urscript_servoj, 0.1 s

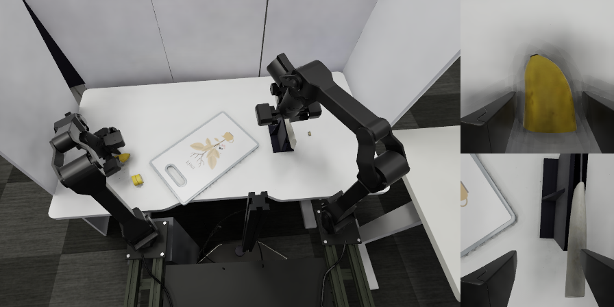R joints 26 91 86 -73 5 21, 295 -161 196, 22 2 -97, 9 -100 0, 50. L joints 32 109 74 -58 15 101, 302 431 18, 9 -25 -96, -93 -37 1, 51. Camera -163 26 840, 48 -2 -88, -7 -100 -2
servoj([0.4611, 1.5838, 1.5003, -1.2728, 0.0819, 0.3646]) # right
rq_move(108) # right
servoj([0.5640, 1.9062, 1.2890, -1.0084, 0.2640, 1.7660]) # left
rq_move(104) # left

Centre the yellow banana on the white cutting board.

servoj([0.3399, 1.6013, 1.5161, -1.3152, 0.0516, 0.3173]) # right
rq_move(106) # right
